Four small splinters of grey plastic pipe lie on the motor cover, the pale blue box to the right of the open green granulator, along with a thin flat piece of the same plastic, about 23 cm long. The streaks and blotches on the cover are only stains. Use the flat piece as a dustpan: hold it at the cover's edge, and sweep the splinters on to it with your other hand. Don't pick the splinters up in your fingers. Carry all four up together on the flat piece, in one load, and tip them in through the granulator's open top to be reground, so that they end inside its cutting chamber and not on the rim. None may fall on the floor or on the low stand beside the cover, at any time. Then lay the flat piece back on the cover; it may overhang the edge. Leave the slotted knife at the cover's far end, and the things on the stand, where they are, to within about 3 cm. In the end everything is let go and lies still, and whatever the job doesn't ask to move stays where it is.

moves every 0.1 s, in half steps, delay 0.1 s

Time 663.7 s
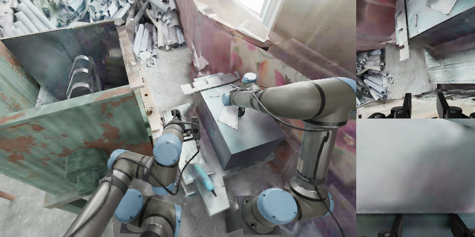C552 R601728438507600504520495598062 L496647364512561579513578438035

R469500494500492500500 L508512513508504511500
R469500492500492500500 L506512513508504513500
R469500494500492500500 L506510513510504513500
R469498492500492500500 L506510511510502513500
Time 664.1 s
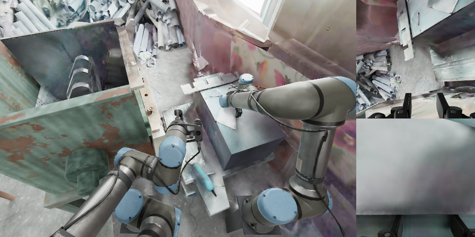C552 R596728437506600504516495599062 L497649367510557581506581442035

R469498492500492500500 L506512511510504513500
R471498492502494500500 L506512513508504513500
R471500492500494500500 L506512513510504513500
R471500494500494500500 L506510513510502513500
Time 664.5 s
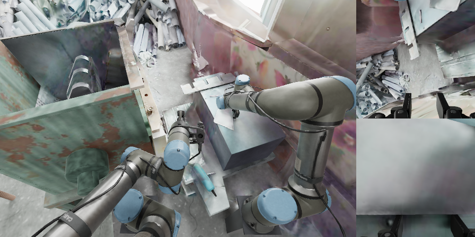C552 R591728436506600504512495599062 L498650369507553585498585447035

R469500494500494500500 L506510511510500513500
R469500492500494500500 L508510511508500511500
R469500492500494500500 L508512511507500509500
R471498492500494498500 L508512511507500509500
